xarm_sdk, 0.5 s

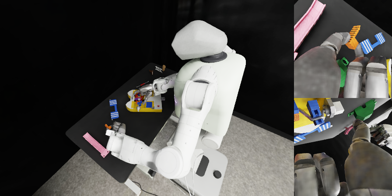R 416 80 116, 14 62 -77, -99 5 -13, 92, tips -62 -46 199, -62 -158 197, -24 -79 96, -4 -83 91, 16 -88 80. L 433 412 144, 98 0 -20, -5 -97 -25, 19, tips -42 81 195, -42 108 195, -25 76 100, -5 79 94, 14 83 85. Camera -22 656 935, 36 -57 -74, -84 -54 0
right.set_servo_cartesian([416.0, 80.4, 116.2, -170.3, 38.2, -86.9])
right.set_gripper_position(822)
right.move_thumb(-61.8, -46.2, 198.7)
right.move_index(-62.1, -157.6, 197.1)
right.move_middle(-23.9, -78.6, 96.1)
right.move_ring(-4.3, -82.7, 90.5)
right.move_little(16.4, -88.1, 79.7)
left.set_servo_cartesian([432.8, 412.4, 143.7, -129.3, -71.3, -52.4])
left.set_gripper_position(166)
left.move_thumb(-41.8, 80.6, 194.7)
left.move_index(-42.2, 107.6, 194.9)
left.move_middle(-24.9, 76.5, 99.5)
left.move_ring(-4.7, 78.7, 94.2)
left.move_little(14.1, 82.5, 84.6)

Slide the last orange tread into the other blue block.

right.set_servo_cartesian([412.4, 79.7, 117.5, -172.5, 45.2, -94.0])
right.set_gripper_position(847)
right.move_thumb(-61.6, -46.5, 198.8)
right.move_index(-61.9, -157.1, 197.2)
right.move_ring(-4.3, -82.5, 90.7)
right.move_little(16.3, -88.2, 79.6)
left.set_servo_cartesian([452.6, 393.2, 159.4, -115.9, -66.5, -71.2])
left.set_gripper_position(0)
left.move_thumb(-41.9, 80.6, 194.7)
left.move_ring(-4.8, 78.7, 94.1)
